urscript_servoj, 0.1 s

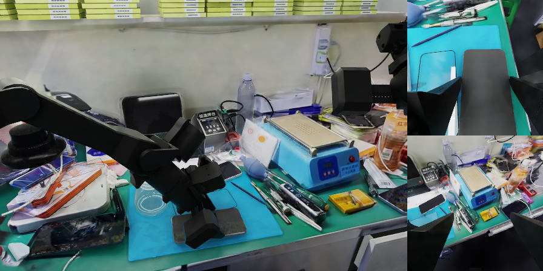R joints 0 70 75 -45 0 -1, 351 -309 293, 76 0 -65, 1 -100 2, 86. L joints -40 120 78 -14 19 26, 347 -54 34, 19 -58 -79, -95 -31 0, 70. Camera -71 -80 453, 88 10 -46, 12 -99 0
servoj([0.0065, 1.2215, 1.3061, -0.7889, 0.0078, -0.0135]) # right
rq_move(1) # right
servoj([-0.6983, 2.0995, 1.3545, -0.2460, 0.3296, 0.4602]) # left
rq_move(47) # left

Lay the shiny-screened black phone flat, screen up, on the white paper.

rq_move(0) # right
servoj([-0.7036, 2.0939, 1.3828, -0.2680, 0.3253, 0.4574]) # left
rq_move(79) # left
